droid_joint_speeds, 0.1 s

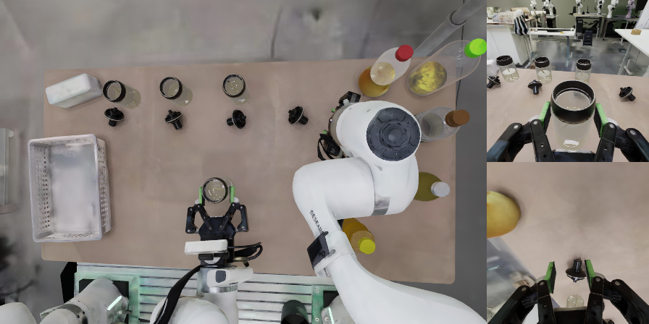R joints 17 -1 -9 -132 4 143 117, 554 -322 98, 19 7 -98, -93 34 -16, 45. L joints -63 7 -8 -131 93 110 -134, 393 -49 156, 97 6 -25, 6 -100 -1, 62. Camera 449 -206 852, 1 14 -99, 0 -99 -14

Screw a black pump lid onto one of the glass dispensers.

[0.00, 0.00, 0.00, 0.00, 0.00, 0.00, 0.00, 0.45, -0.02, 0.11, 0.00, -0.01, 0.03, -0.03, -0.14, 0.73]
